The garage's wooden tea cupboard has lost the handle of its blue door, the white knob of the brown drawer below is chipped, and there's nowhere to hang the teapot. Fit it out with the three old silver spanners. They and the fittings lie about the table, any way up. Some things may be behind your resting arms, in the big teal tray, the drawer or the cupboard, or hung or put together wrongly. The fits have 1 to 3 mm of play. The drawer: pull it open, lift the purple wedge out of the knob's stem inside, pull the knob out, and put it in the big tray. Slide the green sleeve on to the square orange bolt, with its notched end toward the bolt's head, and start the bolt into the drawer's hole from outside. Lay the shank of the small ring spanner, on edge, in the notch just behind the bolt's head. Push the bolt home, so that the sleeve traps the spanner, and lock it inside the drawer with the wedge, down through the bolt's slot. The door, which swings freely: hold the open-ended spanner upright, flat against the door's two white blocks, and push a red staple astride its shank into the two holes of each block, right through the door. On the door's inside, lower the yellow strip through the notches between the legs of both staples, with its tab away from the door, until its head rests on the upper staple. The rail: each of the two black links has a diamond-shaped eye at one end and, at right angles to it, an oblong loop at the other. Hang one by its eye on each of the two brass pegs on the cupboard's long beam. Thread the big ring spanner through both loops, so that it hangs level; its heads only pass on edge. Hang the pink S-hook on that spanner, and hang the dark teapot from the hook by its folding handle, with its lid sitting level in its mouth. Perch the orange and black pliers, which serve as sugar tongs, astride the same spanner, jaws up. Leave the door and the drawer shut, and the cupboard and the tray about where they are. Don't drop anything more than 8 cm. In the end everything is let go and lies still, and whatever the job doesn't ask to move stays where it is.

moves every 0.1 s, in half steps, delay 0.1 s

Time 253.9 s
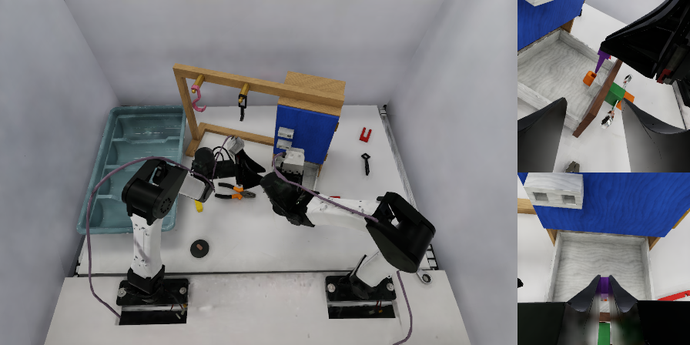C558 R528704377524528593597491478008 L506708376599499514512460409059

R504506498
R504506498
R504506498
R504506498
R506508498
R506510496
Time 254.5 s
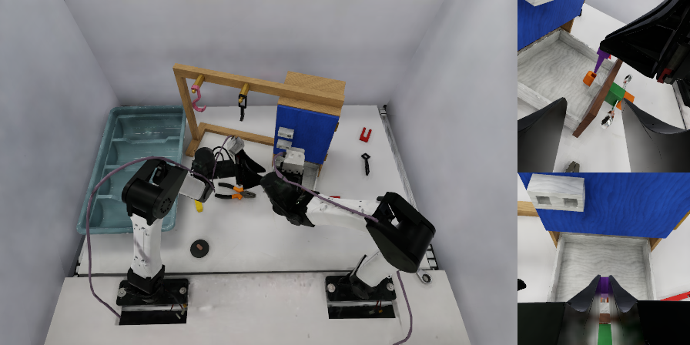C558 R527704377523528593597492478008 L506708376599499514512460409059

R508510496
R508510496
R508510496
R508510496498500494492
R508510496498500494492
R508510496
R508510496
R508510496
R508510496
R506508496
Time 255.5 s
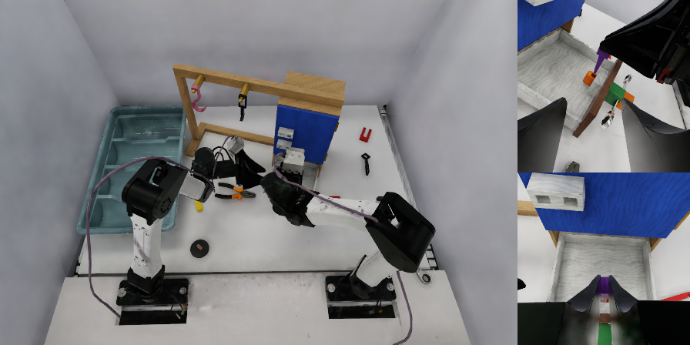C558 R528704377524528593597492478008 L506708376599499514512460409059

R504504498
R504502498
R504504498
R504504498
R506504498500502496492
R506504498
R506504498
R506502498
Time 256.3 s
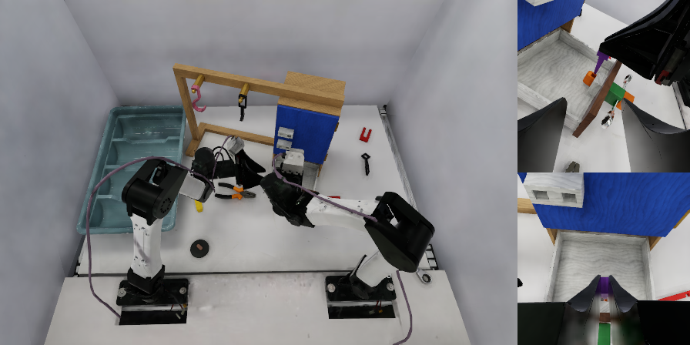C558 R528705377524528593597491478008 L506708376599499514512460409059

R506500498
R506500498
R504500498
R504500498
R504500498
R504500498
R506500498
R506500498
R506500500
R504500500
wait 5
